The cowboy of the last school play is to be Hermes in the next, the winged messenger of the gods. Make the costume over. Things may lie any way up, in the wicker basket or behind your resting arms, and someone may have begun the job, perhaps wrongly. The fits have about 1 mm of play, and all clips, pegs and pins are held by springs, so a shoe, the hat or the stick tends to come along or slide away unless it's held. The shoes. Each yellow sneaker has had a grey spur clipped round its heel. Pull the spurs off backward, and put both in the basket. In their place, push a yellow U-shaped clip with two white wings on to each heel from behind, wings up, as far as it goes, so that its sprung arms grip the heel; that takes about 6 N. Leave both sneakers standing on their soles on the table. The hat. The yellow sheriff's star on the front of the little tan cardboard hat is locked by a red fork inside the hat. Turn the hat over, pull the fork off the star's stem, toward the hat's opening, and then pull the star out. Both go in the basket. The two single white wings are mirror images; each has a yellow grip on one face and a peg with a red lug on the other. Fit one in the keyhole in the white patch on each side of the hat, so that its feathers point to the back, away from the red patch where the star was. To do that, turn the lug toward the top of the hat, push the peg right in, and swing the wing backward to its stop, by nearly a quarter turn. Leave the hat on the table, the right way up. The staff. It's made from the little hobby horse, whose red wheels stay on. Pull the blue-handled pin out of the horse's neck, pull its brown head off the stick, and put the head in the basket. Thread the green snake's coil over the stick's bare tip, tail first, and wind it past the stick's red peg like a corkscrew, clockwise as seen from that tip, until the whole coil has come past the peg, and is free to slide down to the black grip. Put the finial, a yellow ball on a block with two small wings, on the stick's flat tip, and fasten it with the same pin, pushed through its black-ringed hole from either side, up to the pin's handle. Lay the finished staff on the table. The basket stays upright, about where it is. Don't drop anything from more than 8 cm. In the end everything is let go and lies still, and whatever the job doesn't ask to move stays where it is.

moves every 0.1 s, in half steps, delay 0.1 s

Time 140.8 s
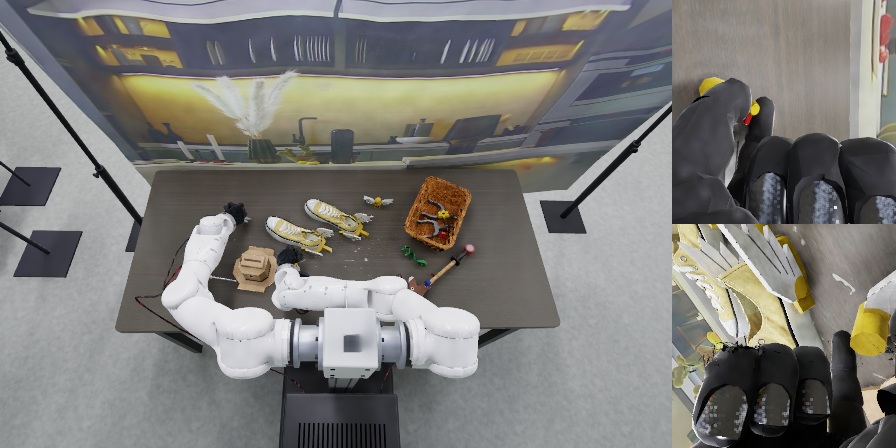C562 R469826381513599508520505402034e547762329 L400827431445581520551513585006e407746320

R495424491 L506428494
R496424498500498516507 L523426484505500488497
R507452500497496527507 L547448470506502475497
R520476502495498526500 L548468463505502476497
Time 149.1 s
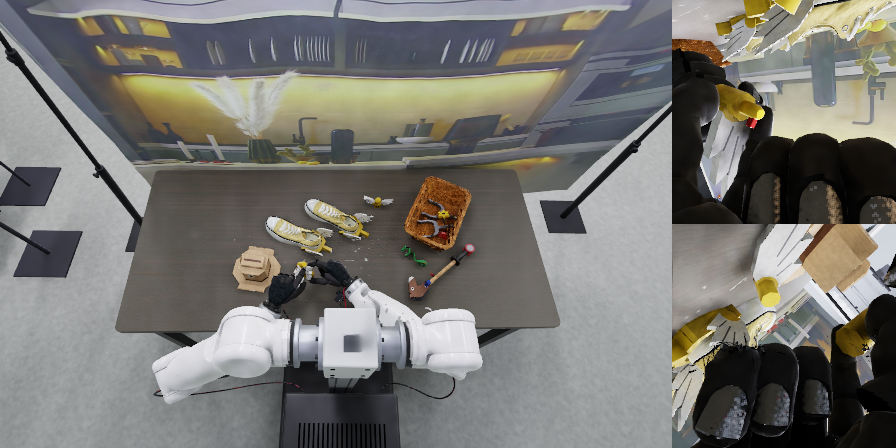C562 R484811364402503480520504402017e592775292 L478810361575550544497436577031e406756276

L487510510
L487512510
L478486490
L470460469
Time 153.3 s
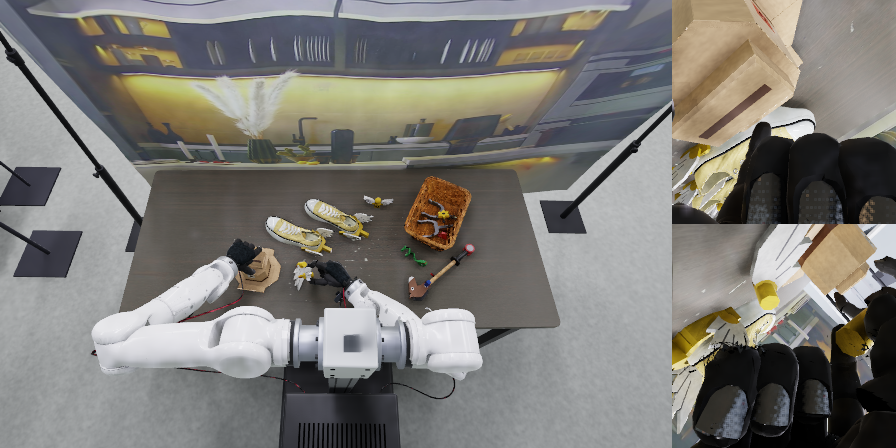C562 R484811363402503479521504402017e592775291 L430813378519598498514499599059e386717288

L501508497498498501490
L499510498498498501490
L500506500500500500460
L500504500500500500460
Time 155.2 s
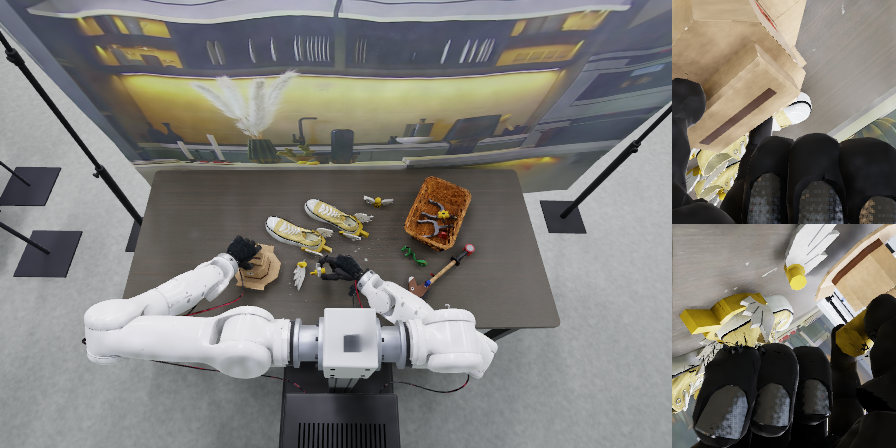C562 R496808366405520475525497403017e604769292 L433804377518598499517498599041e386704293

R536478514500496488490 L540464497509510499490
R535482512499496487490 L545466497509512499490
R544482511498494480490 L555458498514516501490
R556474520500494479490 L567450495516518500490
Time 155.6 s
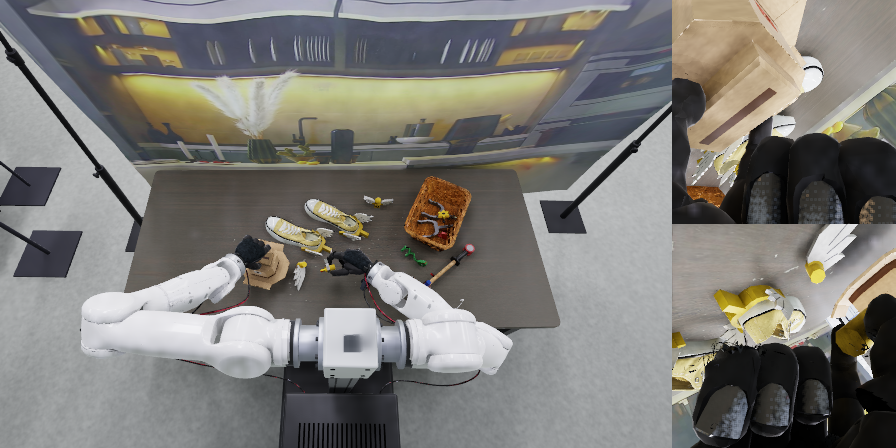C562 R505805369409531471528492404017e612764294 L442797375518598504525491596041e387699295

R536480514499496487490 L547464498511512498490
R538482513501496486490 L547466498511512498490
R547482512498494480490 L556460497514514501490
R556476520498496478490 L570452496516518500490
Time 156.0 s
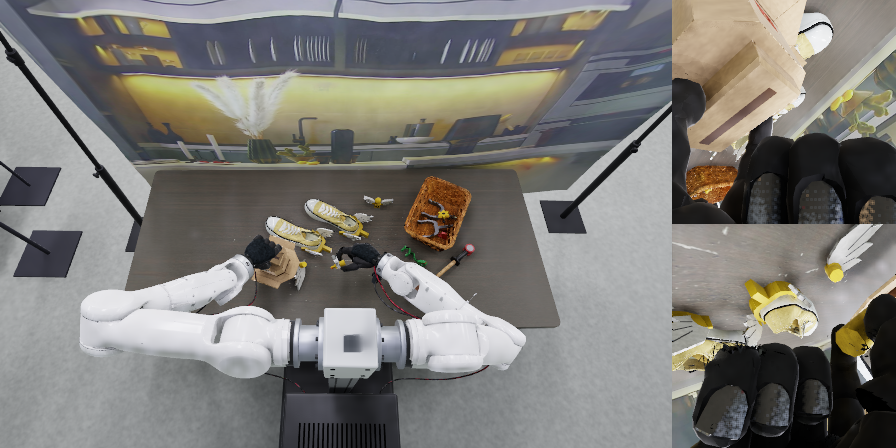C562 R514801371415541467531488406017e619758297 L452790374518598510534484593041e387697296

R537480515501498486490 L550464498511514498490
R536482514501496486490 L552472497512514497490
R547482512498494480490 L564474495516516500490
R556474520498494478490 L577472492515518498490
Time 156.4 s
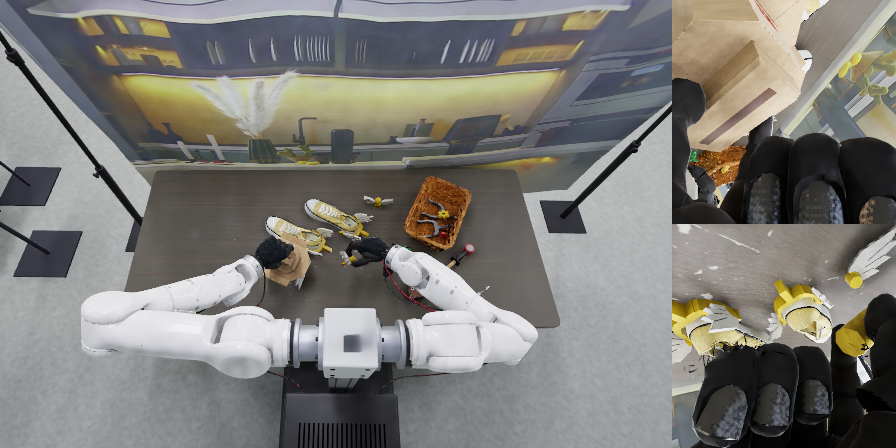C562 R523798374422551464532482407017e624752299 L463785373519597517544476587041e387700295

R537480515499496487490 L554478496511514498490
R536482514501496486490 L554484496512512497490
R546482510498494480490 L567492495516516500490
R555476519498494478490 L578492494517518497490
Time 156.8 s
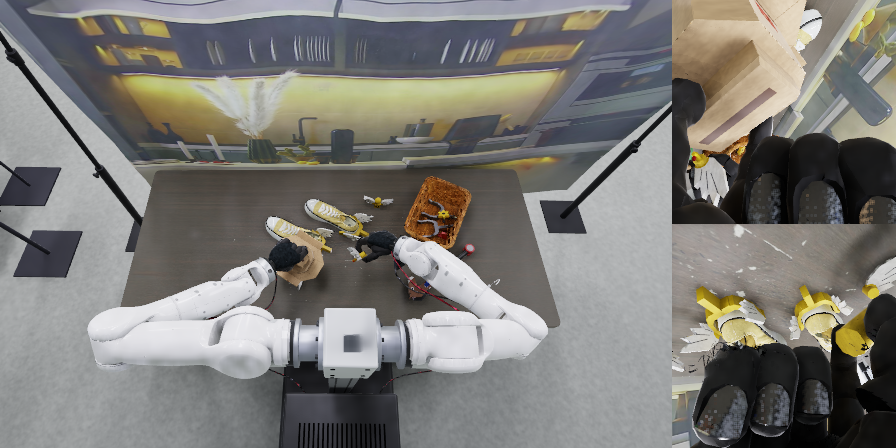C562 R532795376431560460532477408017e627746301 L475783371520595523554470579041e387715289

R537482515501496486490 L553490499511512496490
R514490508 L548502499511512496490
L559514498516516500490
L571518491515518498490
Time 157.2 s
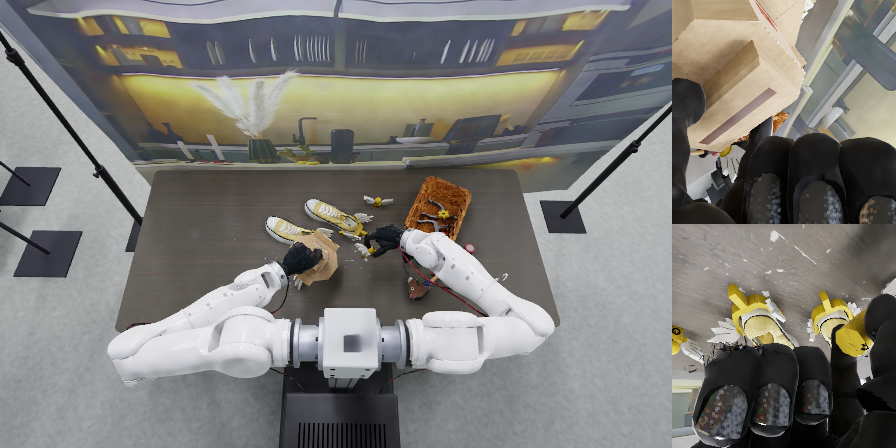C562 R538792379437566459532474409017e629742303 L486784369523593529562463569041e391733284

L551508496511512498490
L547514498511512498490
L556522497514516501490
L563528493513516499490
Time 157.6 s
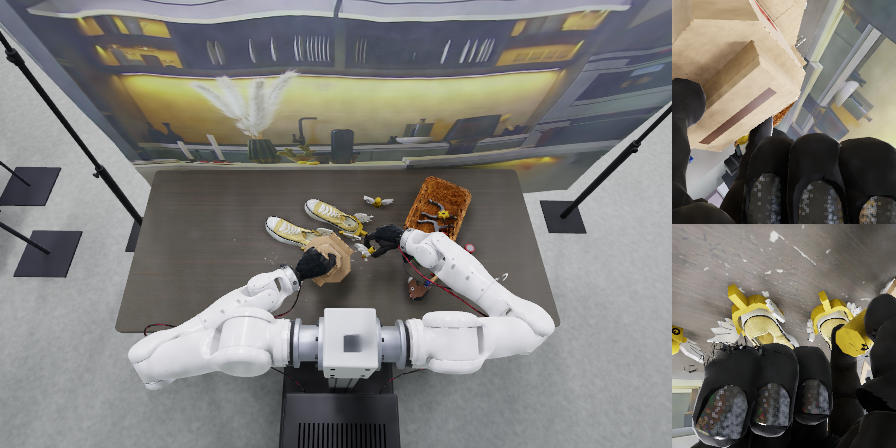C562 R538792379437566459532474409017e629742303 L498788368526590535569457559041e397745284

L546518496511512498490
L538516498508510498490
L535514500509508499490
L532512500507508500490
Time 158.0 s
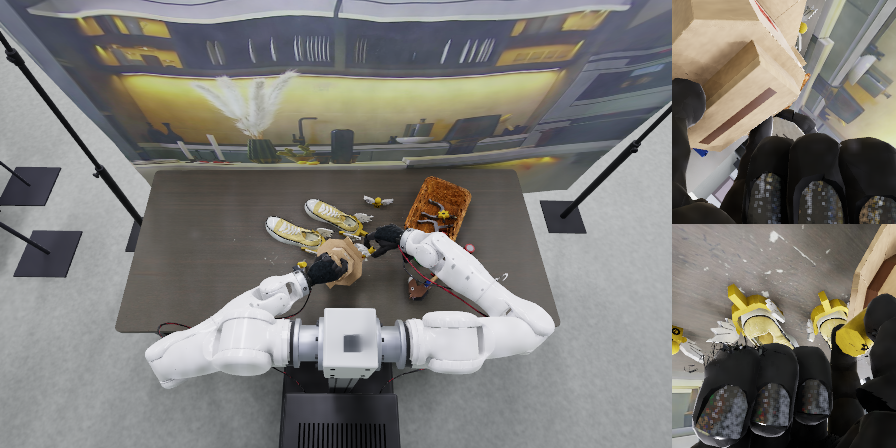C562 R538792378437566459532474409017e629742303 L507793366530587539573453550041e402753285

L528508500507508500490
L522504501506506499490
L517502502504504500490
L515500503504504500490
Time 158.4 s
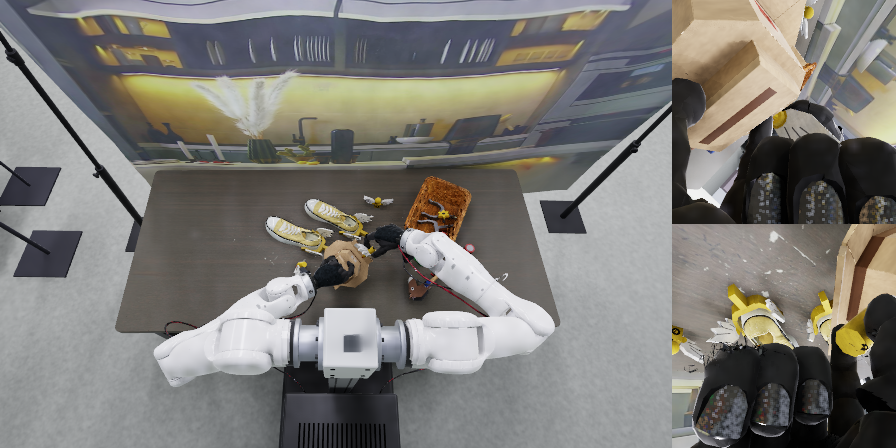C562 R538792378437566459532474409017e629742303 L512796365531586540575452545041e406757286

L515500503
L514502501504504500490
L514502501504504500490
L509500504
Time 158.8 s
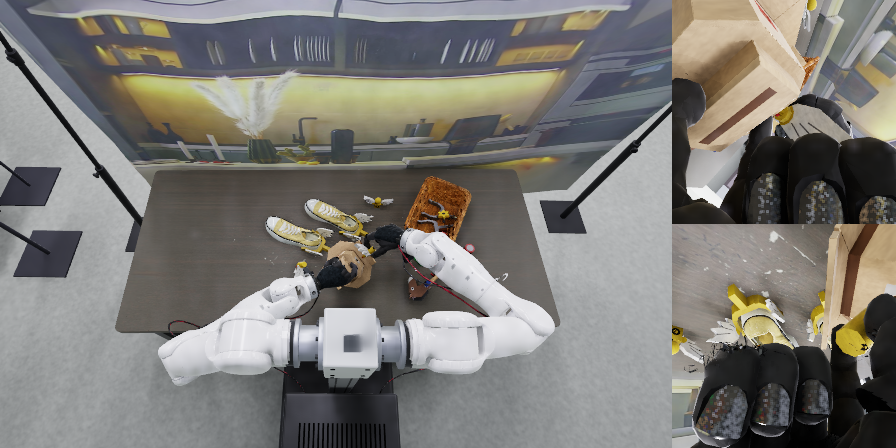C562 R538792378437566459532474409017e629742303 L515797365532585541577451542041e407759287

L506494506
L503492505
L502494503
L500494504
L500494504
L500494504
L501496502
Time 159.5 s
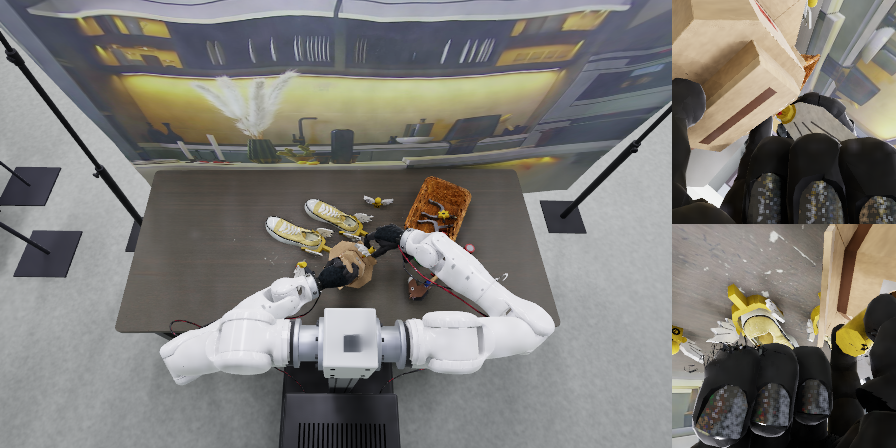C562 R538792378437566459532474409016e629742303 L516797365532585541577451541041e408759287

hold
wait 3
R497502499
R494506497498500501490
R491508496497500502490
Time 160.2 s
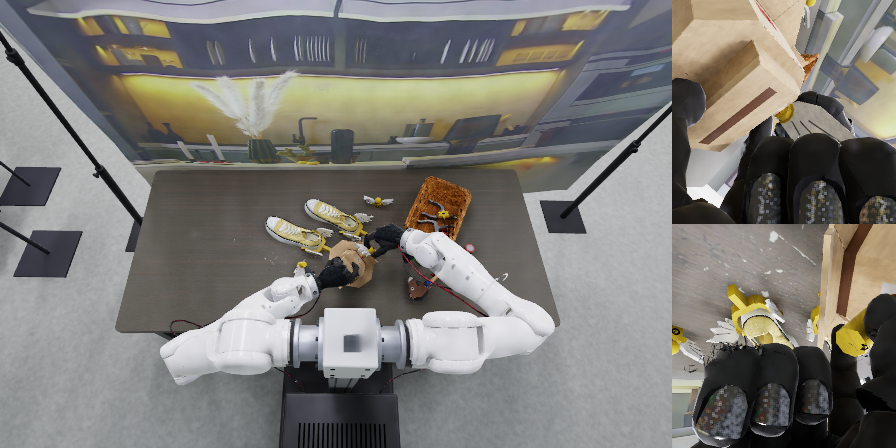C562 R537792378437566459533474409016e629742303 L516797365533585542577451541041e408759287

R494508497
R490508499
R487506501
R488506500
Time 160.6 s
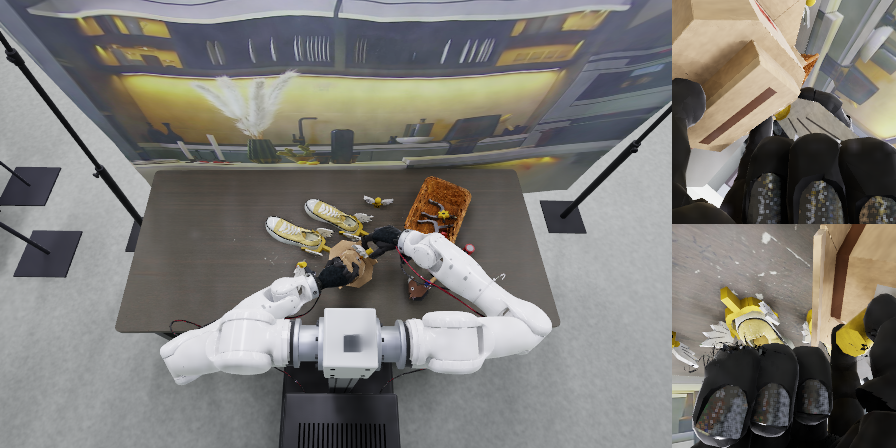C562 R535793378436565458533473409016e628744303 L516797365533585542577451541041e408759287

R497508499
R504512500
R506508494
R506504490
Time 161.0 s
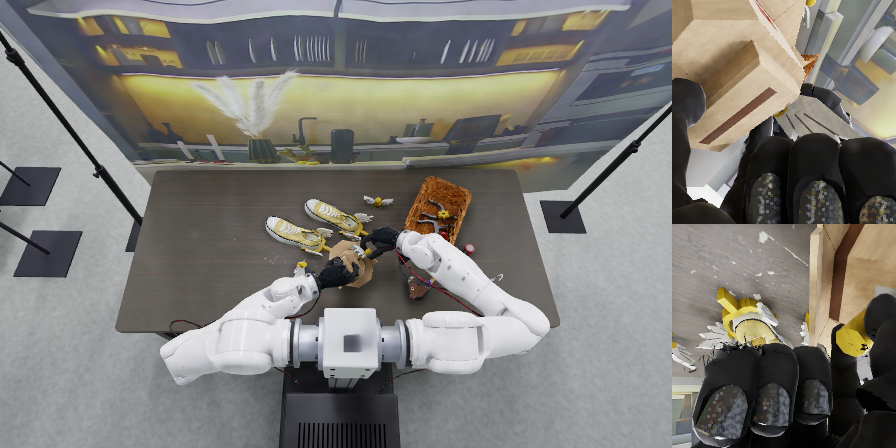C562 R535794378436565458533473409016e628744304 L516797365533585542577451541041e408759287

R498496492
R494494497
R493496504
R493500509
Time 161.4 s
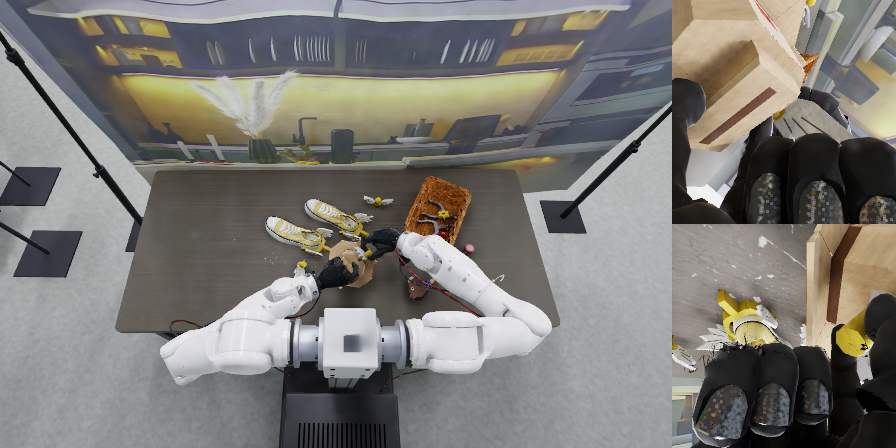C562 R535794377437565458533473409016e628744303 L516797365533585542577451541041e408759287

R499506505499500503488
R504512502501500502489
R504508495500502500489
R505504488
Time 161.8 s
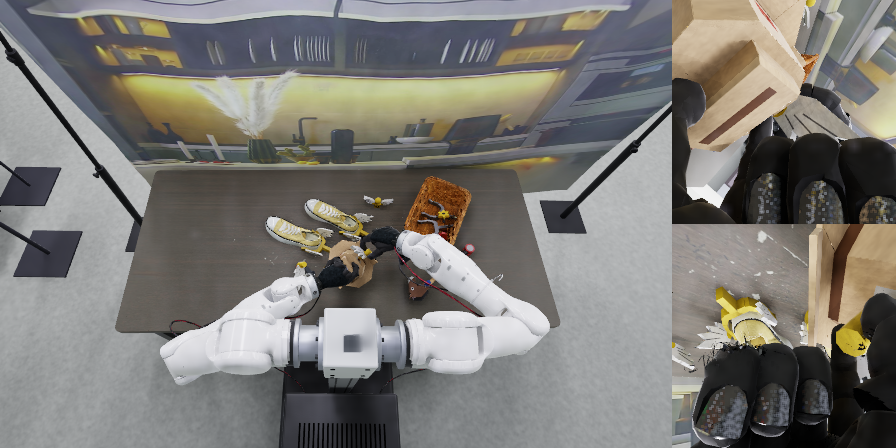C562 R534795377436564458533474409015e628745303 L516797365532585542577451541041e408759287

R499498491
R494494497
R493500500
R494506501
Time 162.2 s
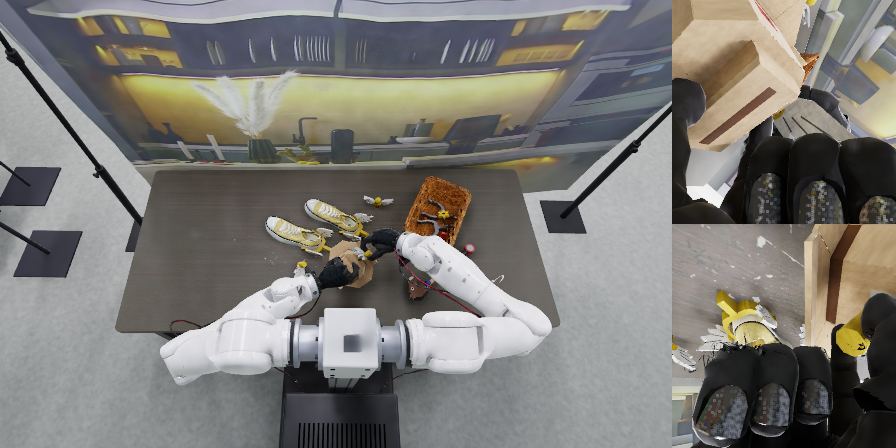C562 R534794376436564458532473409015e628744303 L516797365533585542577450541041e408759287

R492510498
R488510495
R494506497
R493506495
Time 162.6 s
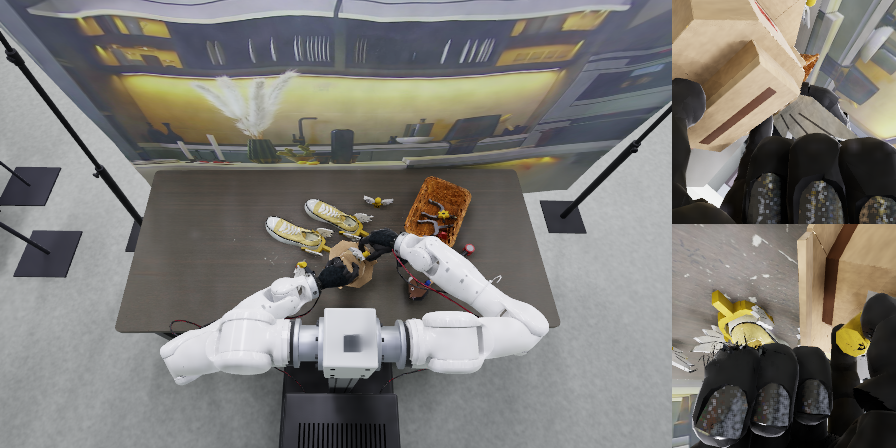C562 R533795376436564458533473409015e627745303 L516797365533585542577451541041e408759287

R490508494
R493508495
R496504498
hold
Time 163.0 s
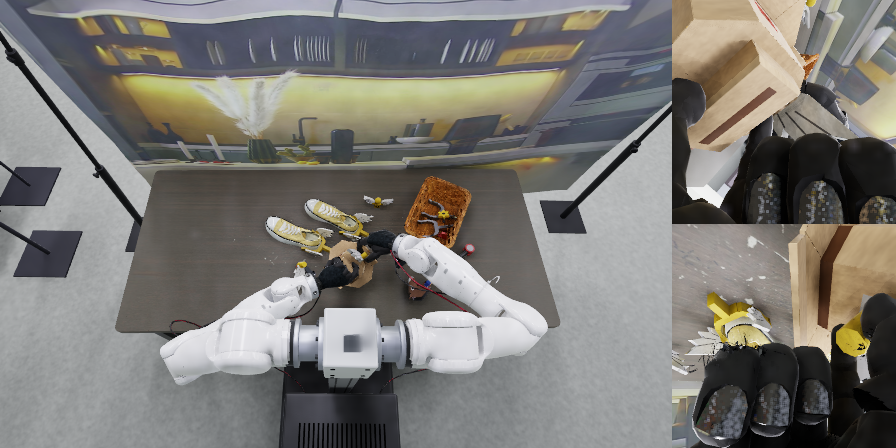C562 R532796375436564458533473409015e627746303 L516797365533585542577451541041e408759287

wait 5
R499502498511492507490 L498498504489508493490
R499502498523484512490 L496498509477516488490
R502504499526482513490 L493498516476518486490
R501502497525482515490 L491498517475518485490
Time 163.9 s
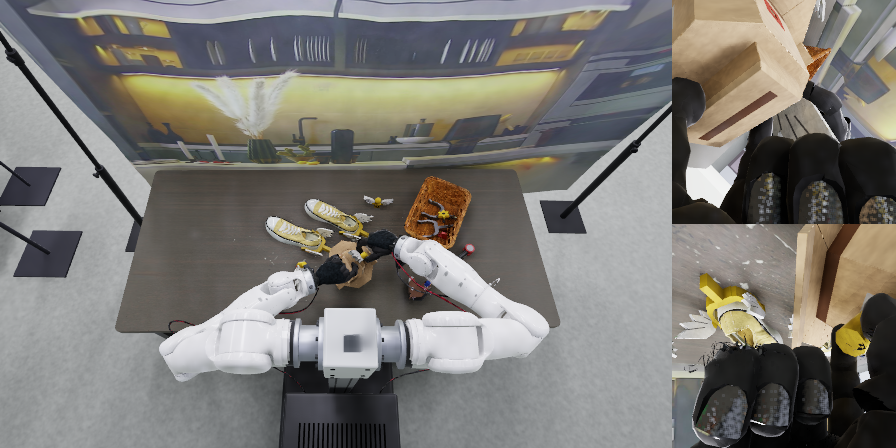C562 R531796376435565461540486410015e628746301 L515797366540587529577451541040e408759290

R502504496525482515490 L493498516473518486490
R503504498527482514490 L494500517473516486490
R502504499527482514490 L494502517473516486490
R502504499525482515490 L492504518473516486490
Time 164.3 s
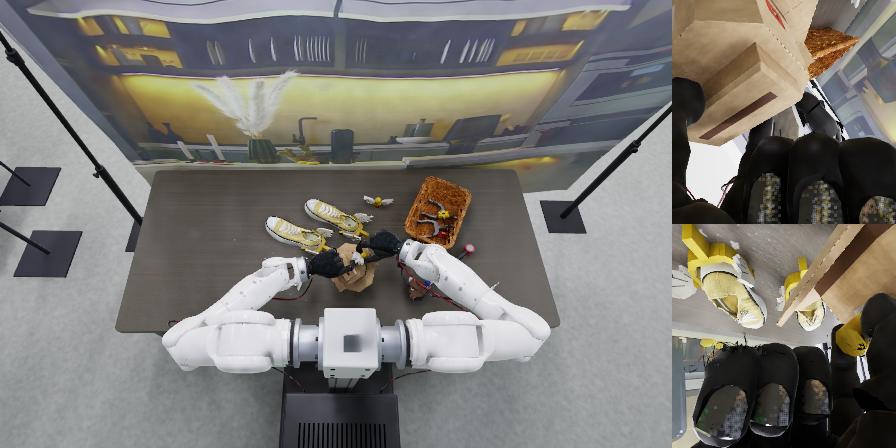C562 R531796376433566466553510416015e628746300 L514797368552585505577450540040e409759297

R502504499525482515490 L494504517473518486490
R502506499524482514490 L497506518473516486490
R503506501524484514490 L497506518471516487490
R503504501527482514490 L497506518471516487490
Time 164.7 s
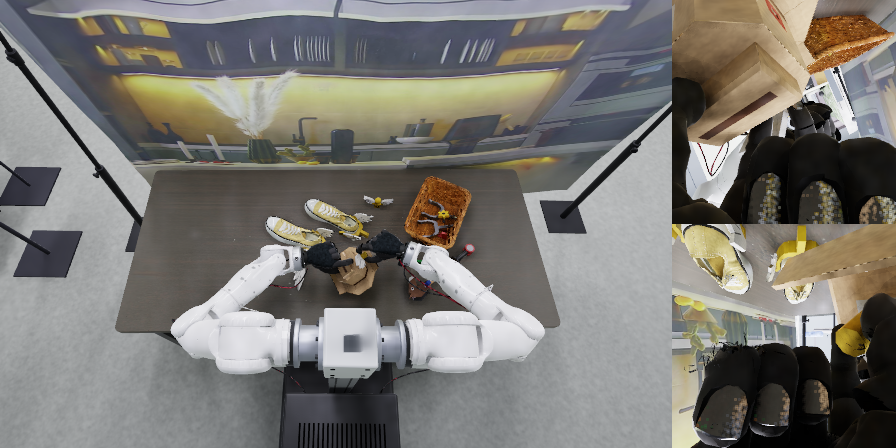C562 R531796376430565470561532427015e626749300 L513797370560577481577450540040e412761304

R500504500514490508490 L497504515483508491490
R501504502 L499504510
L498500504
L499500503
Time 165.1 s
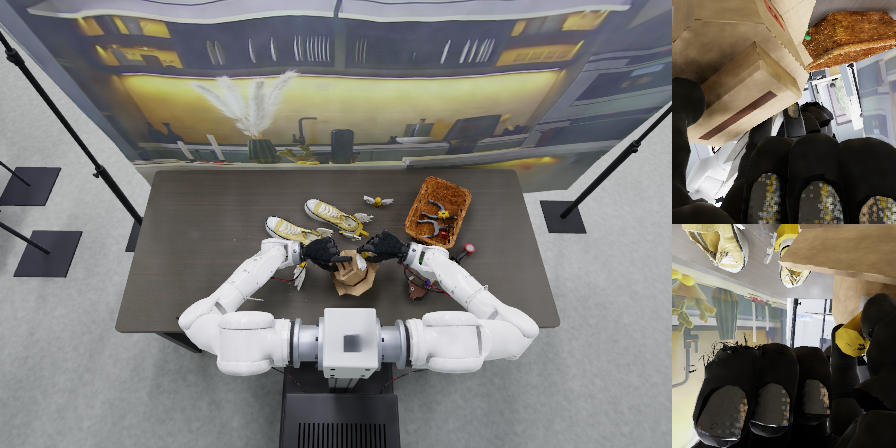C562 R531796376428564472563541434015e624751301 L513798371563572470577450541040e416762309

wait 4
R501502497500498500531
R501502497500498500531
R499500498500500500522
hold
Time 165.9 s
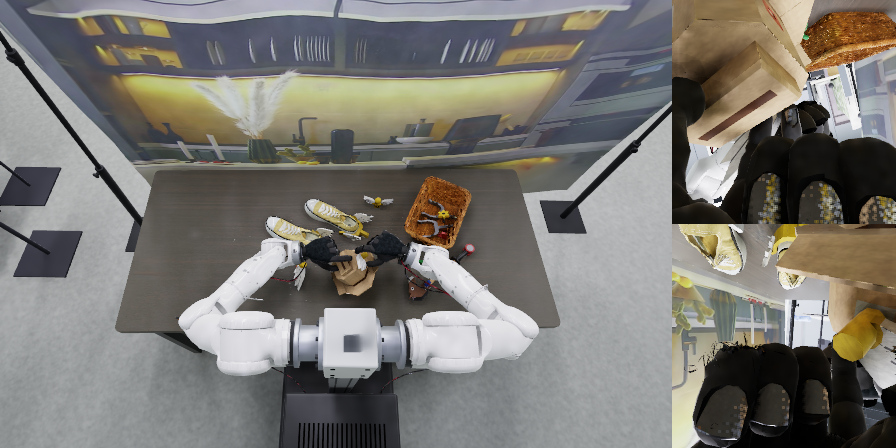C562 R531797375429564470564541434038e624751302 L513798372563572470576450541040e416762309

R502498503
R502498503
R502498503
R505504509
R505510513
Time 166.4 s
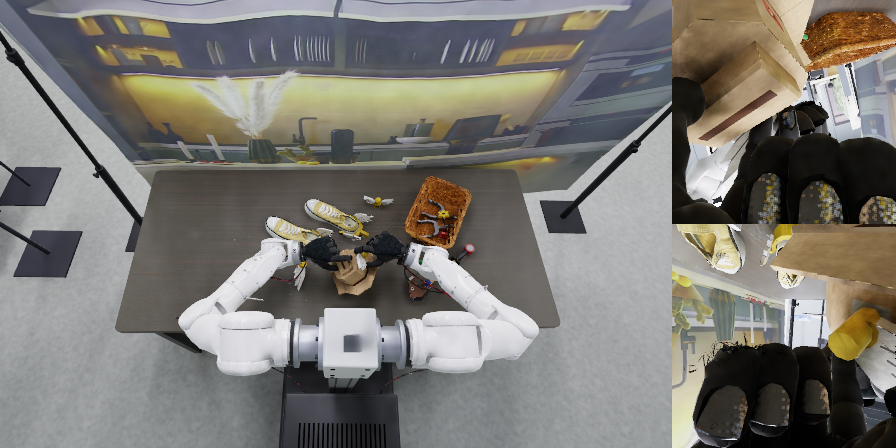C562 R531797375429564471563541434040e624751301 L513798372563572470576450541040e416762309

R525488518
R543464521
R533470517
R510488508 L504504495503504517490e487484513
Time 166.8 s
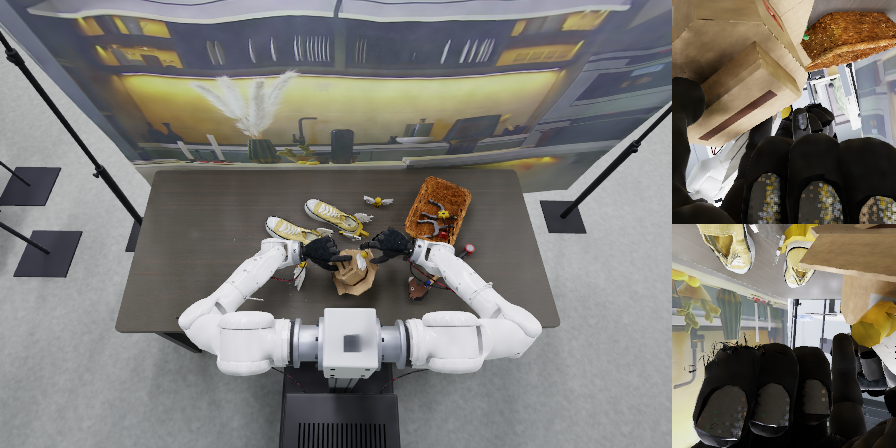C562 R537794379429564471563541434040e625749302 L513798372563572470576450541040e415761310

L508508490505506532490e481478516
L523504472507508535490
L534508455506510534490
L539506440505512532490
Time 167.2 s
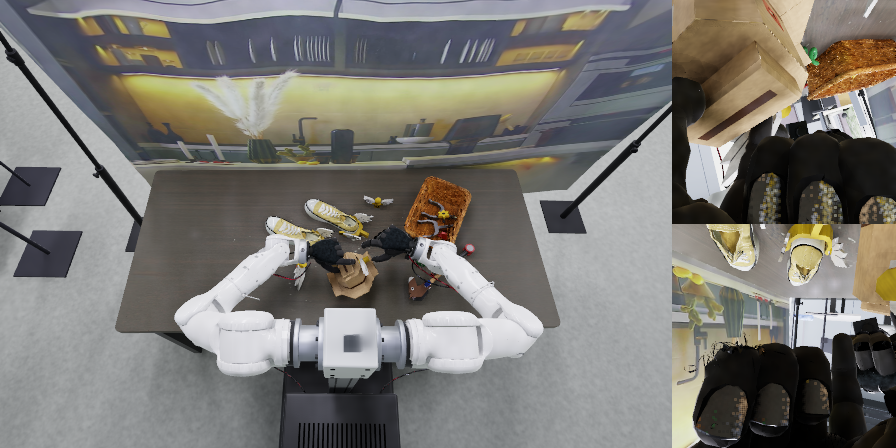C562 R537793379429564471563541434040e625748302 L516800369544585471587467538040e414759311

L541506436504510530490e501496509
L535500449502508520490e498494513
L529510458503508521490
L526524461507506531490
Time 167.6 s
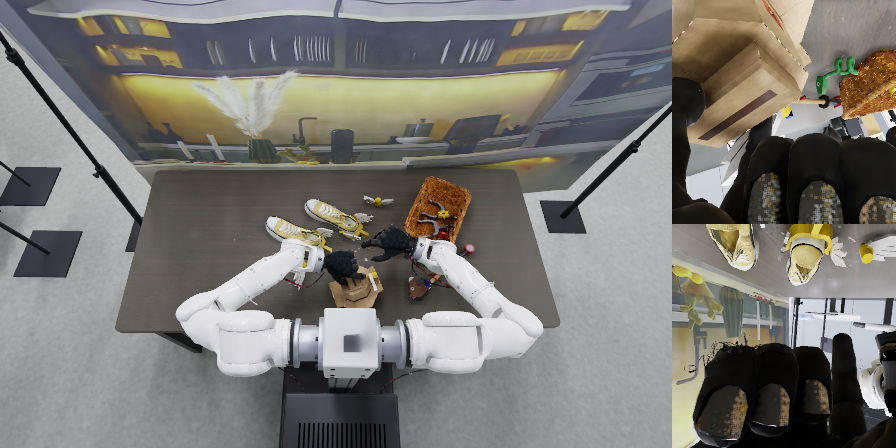C562 R537793379429564471563541434040e625749302 L522803359524593471594485532040e414759313

L525538467504506523490
L516550479503504512490
L503550494501500506490e505500509
L503534494e501496509
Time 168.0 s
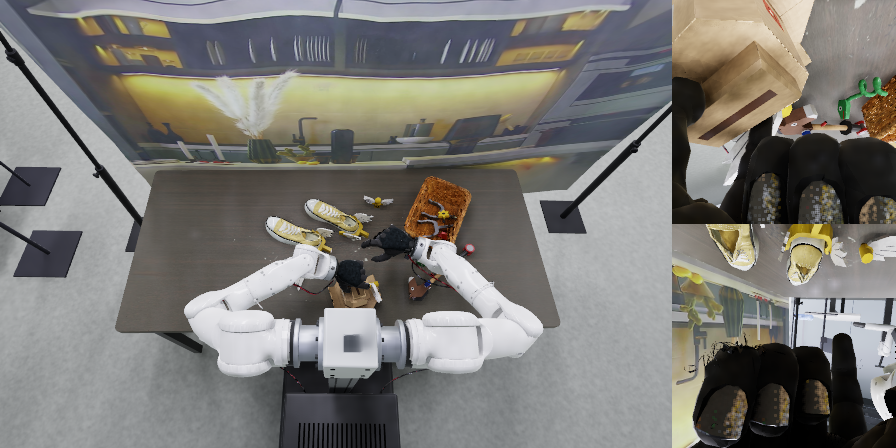C562 R537793379429564471563541434040e625749302 L526811354510596474596498529040e418761315

L499516498501500502523
L497506499499500503523
L499500498500500500520
L499502498500500500505
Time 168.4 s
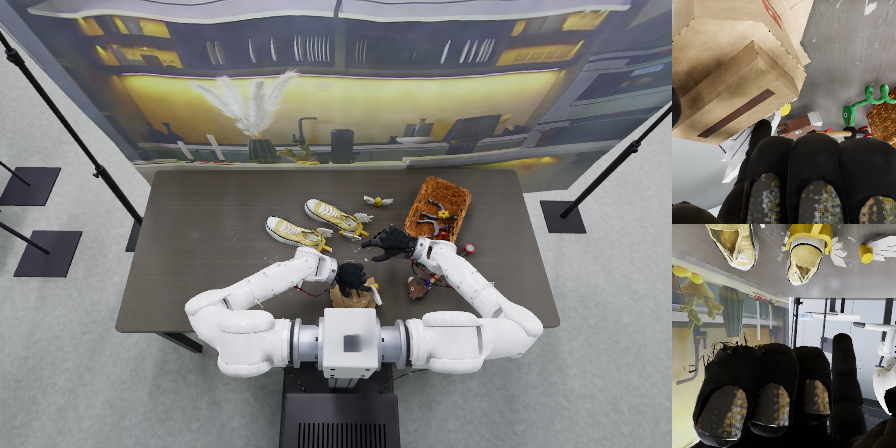C562 R537793379429564471563541434040e625749302 L526813354509596474596498529056e418761316

hold
hold
hold
R511472503503496498520
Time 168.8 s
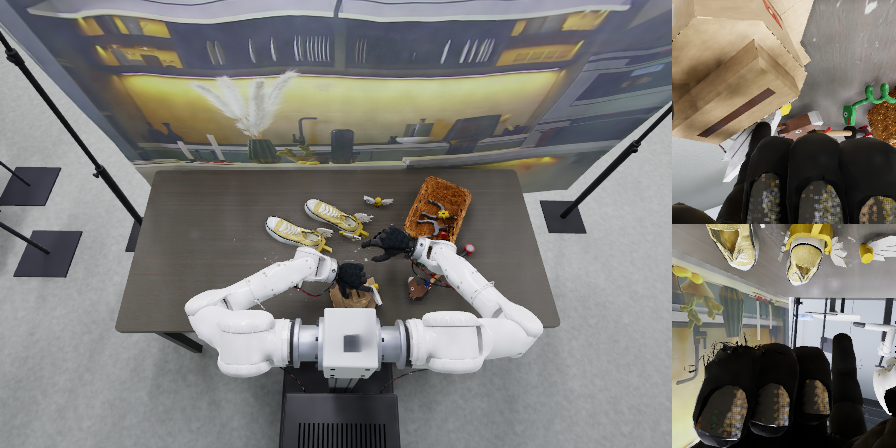C562 R537793379429564471563541434040e626748302 L526814354510596474596498529059e418761316

R523444503507494496520
R527432510509496495509
R509422495515490489500 L496466514
R493410483521482485500 L496430528501500502500
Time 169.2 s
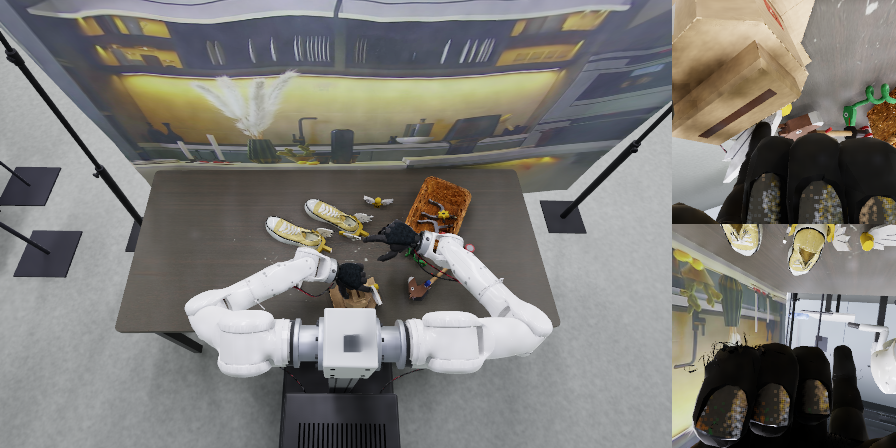C562 R541783379432567471567542439059e629743302 L525813353509596473596499529059e418760316

R483428480523480484500 L501438557512496512476
R484460481523482484500 L504470574518492522476e523484551
R490482483516486488500 L509484555514492515489e521486543
R490486487516488491500 L497492555513490513500
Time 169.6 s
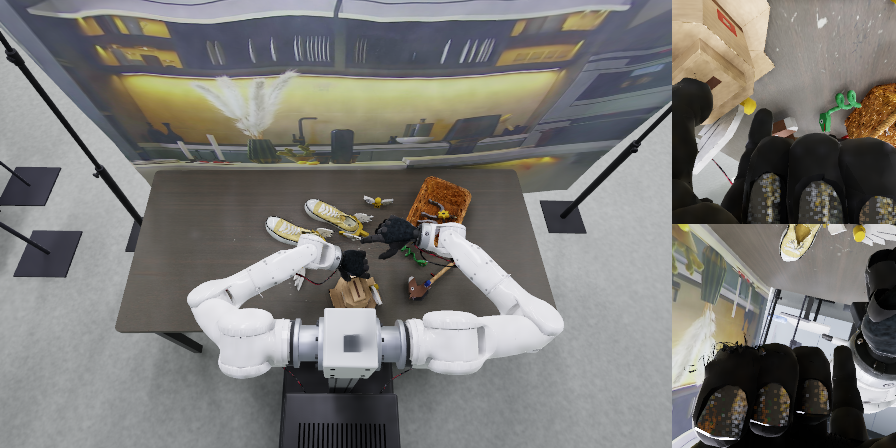C562 R538772375443578474579542454059e632737303 L525805364500598480594506533036e420758323

R489492485518486487500 L484500560512488516500
R488492484516486488500 L485496562512488516500
R487496482516484488500 L470496552514484515500
R488502479520482486500 L453498546515480514500
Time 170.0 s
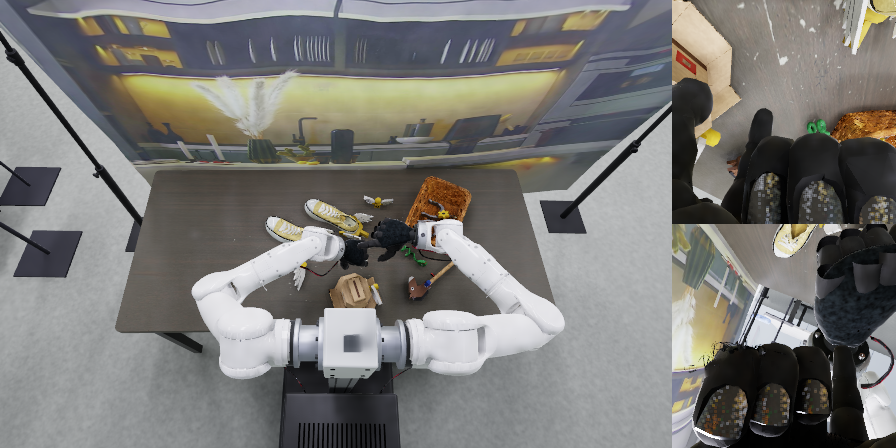C562 R536771372453585478586539467059e632736304 L522805375490599488590514542036e422756327

R488500484516486491500e503488510 L456500533512484512500
R488502484516486491500e502486511 L458510499512488512500
R488508484518486487500 L449518477515488514500
R487506482516486488500 L449524465513490513500
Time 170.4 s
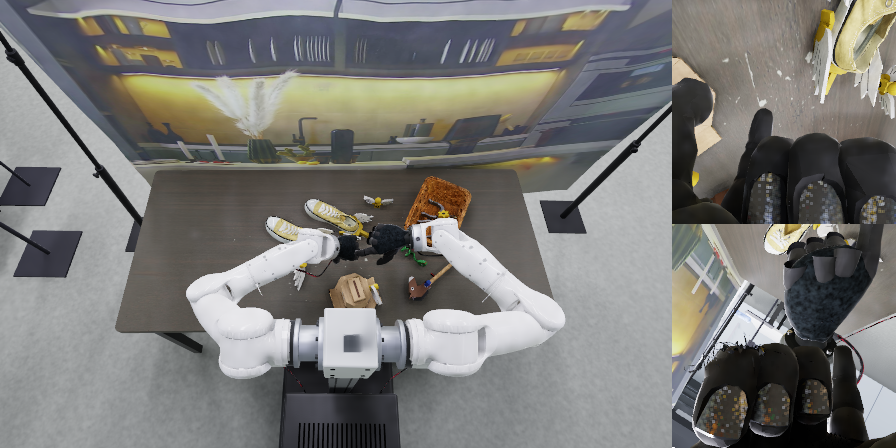C562 R534772369462591484592535482059e632734306 L512806380481598496582518554036e419755324

R487508482516486488500 L453524463513490513500
R487510482516484488500 L450526462516488516500
R487508482515484489500 L454526462514490515500
R484512481516484488500 L451528476512488516500
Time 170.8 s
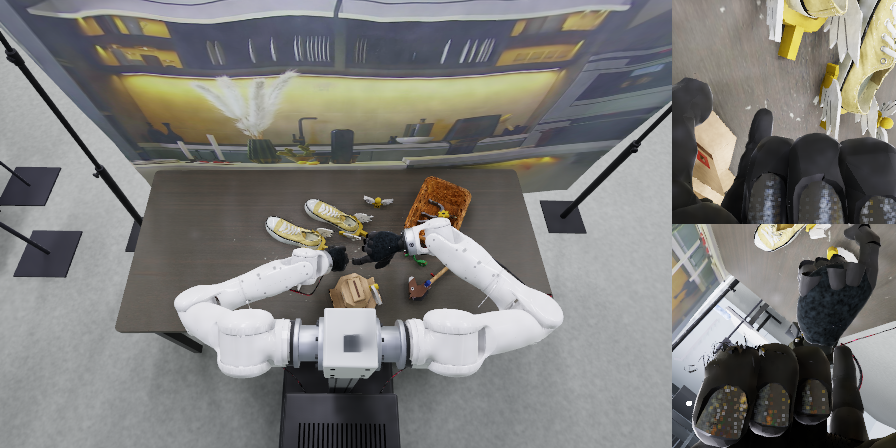C562 R531774365472596492596528495059e632734308 L501811374470595506575520564036e412755317

R483518480521482488500e499490514 L441528495513484518500
R487514482516486491500e501488513 L453522500510488513500
R490518483515488489500 L461518516507488512500
R488526484516486488500 L454518536506484515500
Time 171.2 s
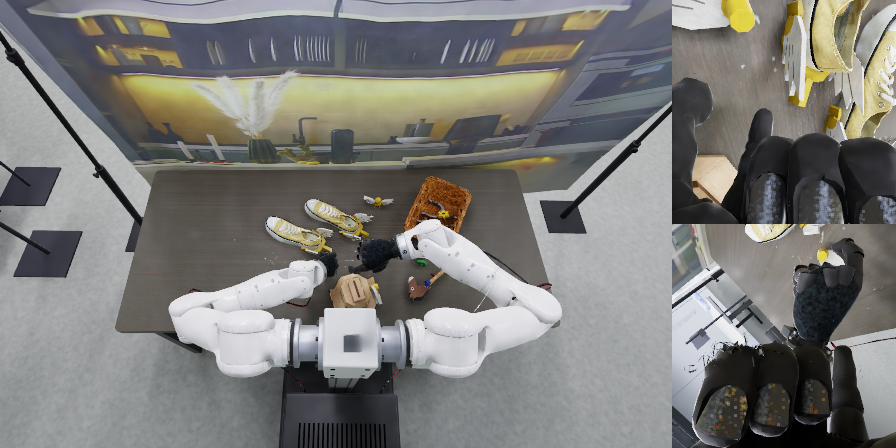C562 R529777362481598501598519509059e631734310 L490816373459591510566522572036e409755312

R486526480515486489500 L452520544507482517500
R486542480515486489500 L473508530505490509500
R487558482516486488500 L494500510
R486558480513486490500 L502496503
